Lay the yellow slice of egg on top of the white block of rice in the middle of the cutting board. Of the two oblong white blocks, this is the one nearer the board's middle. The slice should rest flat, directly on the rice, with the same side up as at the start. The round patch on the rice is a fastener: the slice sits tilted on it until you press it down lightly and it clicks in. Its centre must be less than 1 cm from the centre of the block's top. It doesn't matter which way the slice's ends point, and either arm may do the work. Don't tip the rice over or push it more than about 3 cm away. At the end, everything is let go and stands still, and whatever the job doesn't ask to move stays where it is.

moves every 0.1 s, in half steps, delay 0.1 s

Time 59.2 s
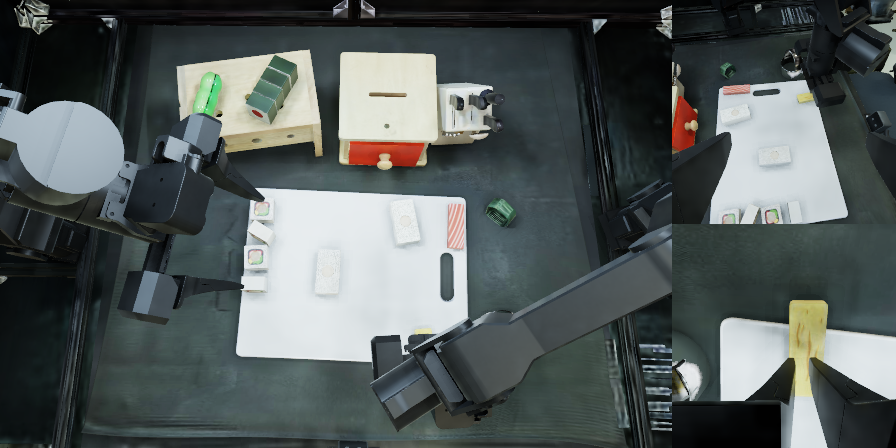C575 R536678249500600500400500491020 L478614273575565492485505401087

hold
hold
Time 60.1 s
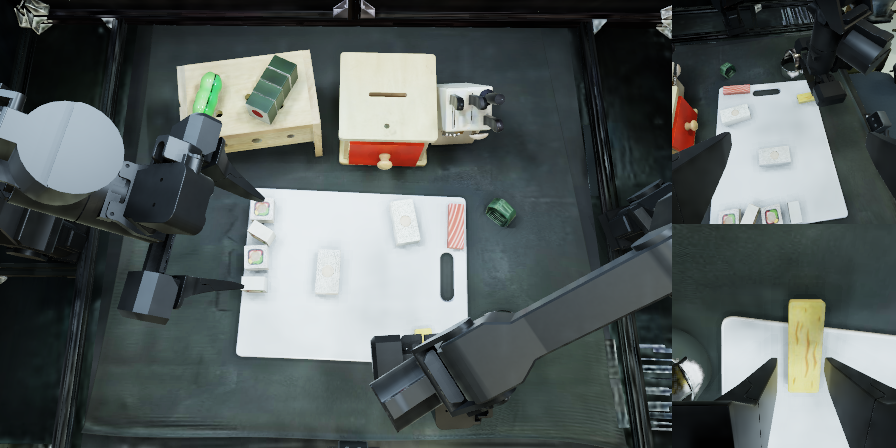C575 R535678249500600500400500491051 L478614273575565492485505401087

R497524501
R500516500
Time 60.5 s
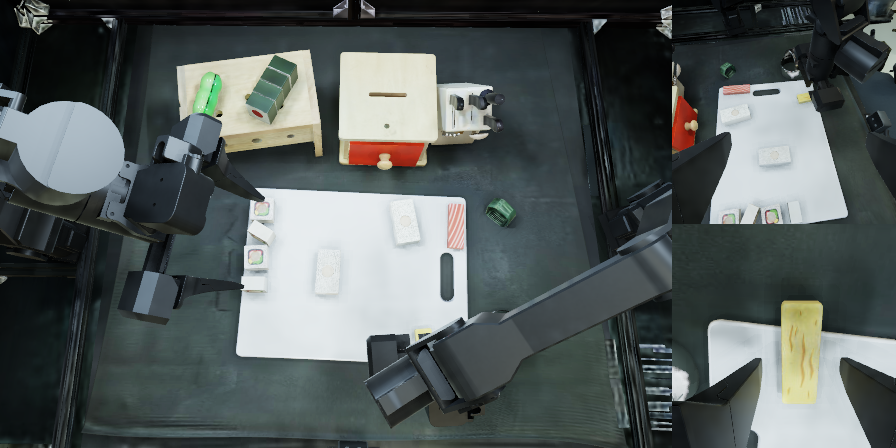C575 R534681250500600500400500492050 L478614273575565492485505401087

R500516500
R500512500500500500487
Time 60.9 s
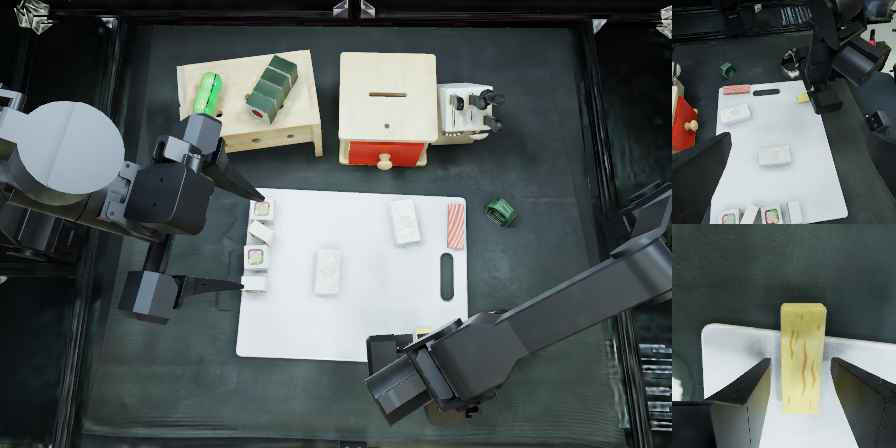C575 R534684250500600500400500492034 L478614273575565492485505401087

R500504500500500500483
R502500501501500498490
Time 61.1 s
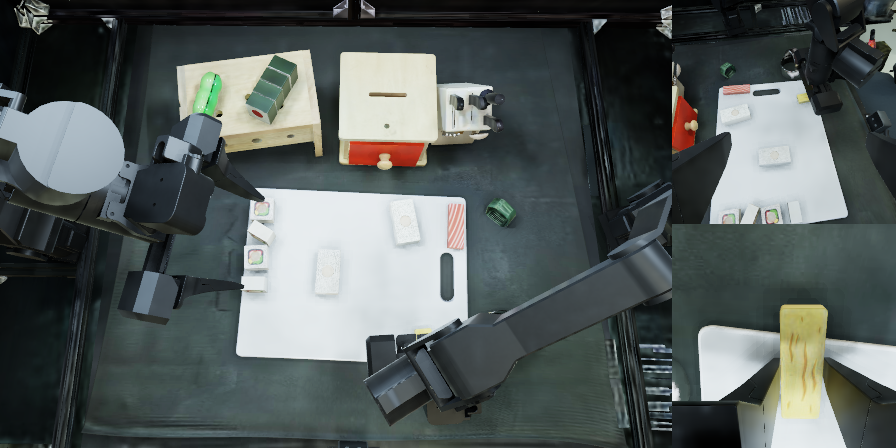C575 R534685250500600500400500491022 L478614273575565492485505401087

R502500501501500498495
R500500500500500500495
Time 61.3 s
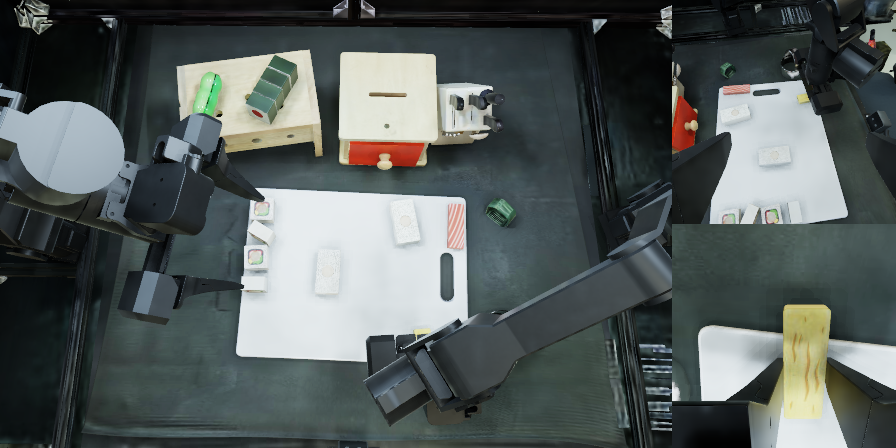C575 R535684250501600501400501491022 L478614273575565492485505401087

R498502499500500500495
R500498500500500500505
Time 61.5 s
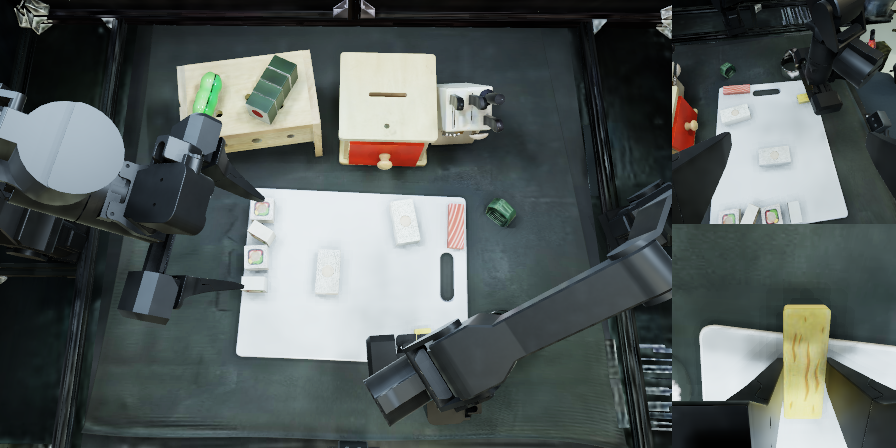C575 R535685250501600500400501491022 L478614273575565492485505401087

R500494500
R500486500
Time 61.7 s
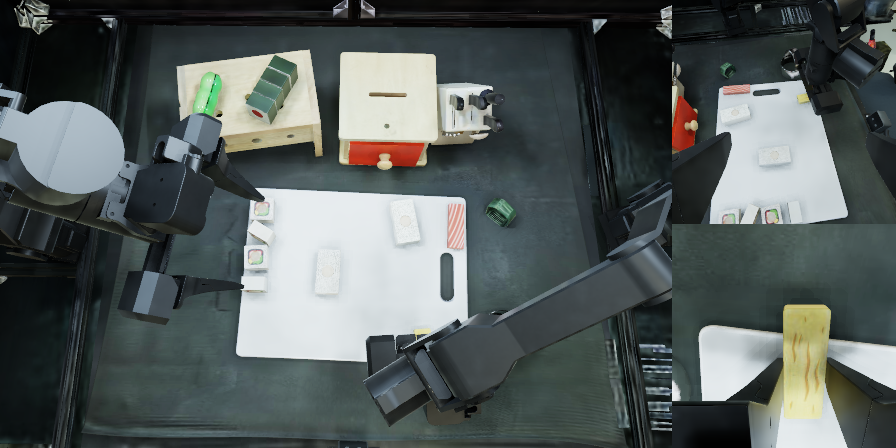C575 R535684250501600500400501491022 L478614273575565492485505401087

R500480500
R500472500
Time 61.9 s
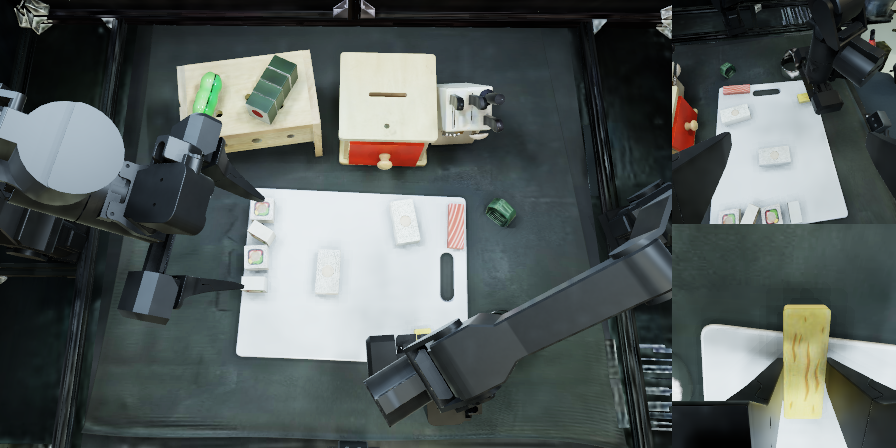C575 R534682250500600500400500491022 L478614273575565492485505401087

R500470500
R498472499
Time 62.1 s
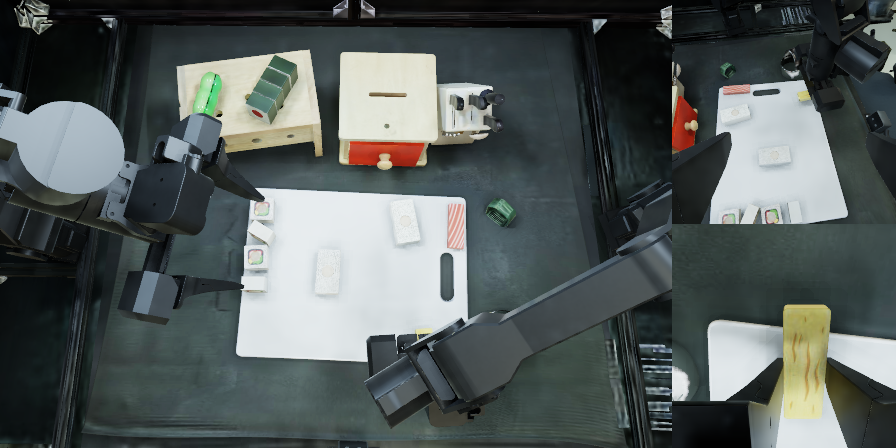C575 R535679250501600500400501491022 L478614273575565492485505401087

R498486499
R498496499
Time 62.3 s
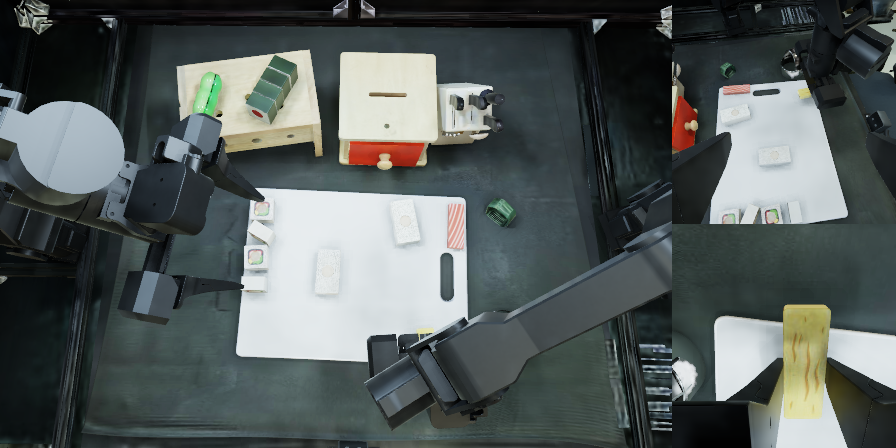C575 R534678250501600500400501491022 L478614273575565492485505401087

hold
hold
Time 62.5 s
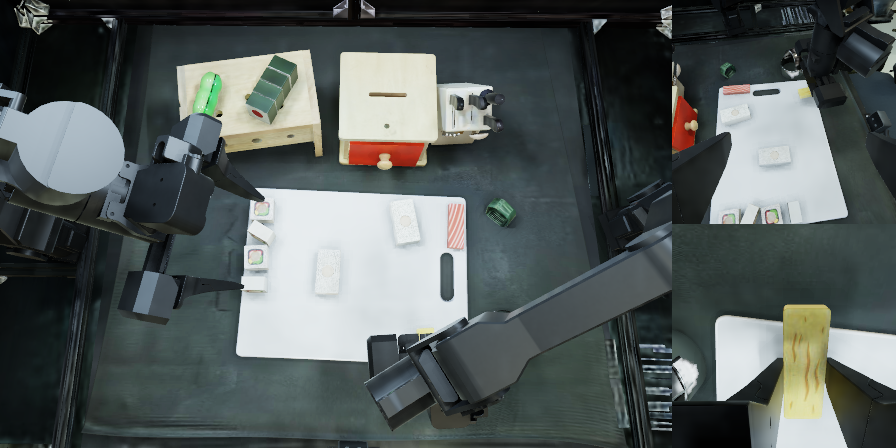C575 R534678250500600500400501491022 L478614273575565492485505401087

R489498506
R462492523500504500500
R427486549499508502500
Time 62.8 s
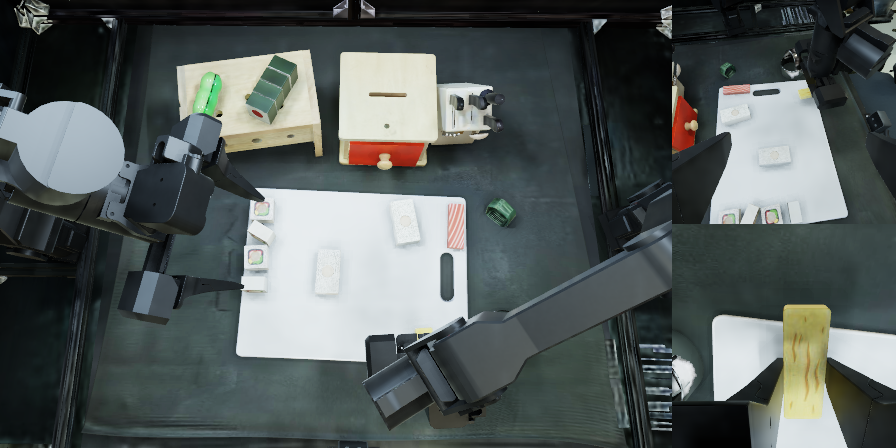C575 R531677251500600500400500492022 L478614273575565492485505401087

R402484575499510502500
R395484596501512503500
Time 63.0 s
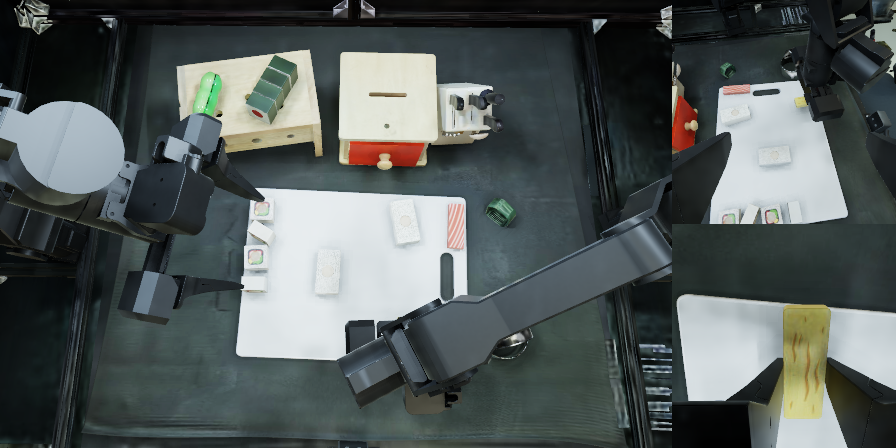C575 R522676258499600500400499496022 L478614273575565492485505401087

R401484608501512503500
R415484611501512503500
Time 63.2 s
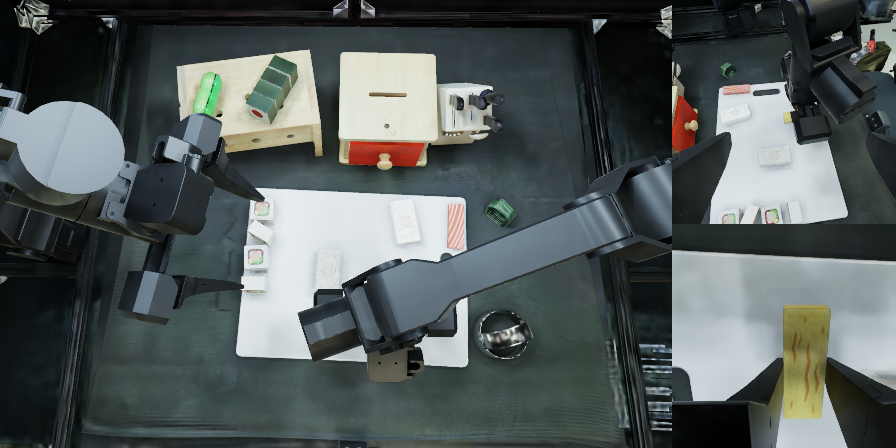C575 R512674268499600499400499501022 L478614273575565492485505401087

R439490596501510503500
R465494561499506502500
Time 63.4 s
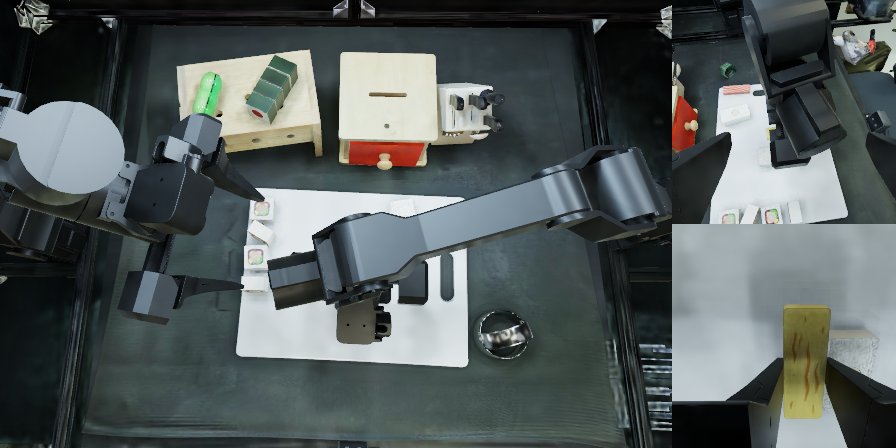C575 R505673279498600500400498504022 L478614273575565492485505401087

R485498524
R497500503
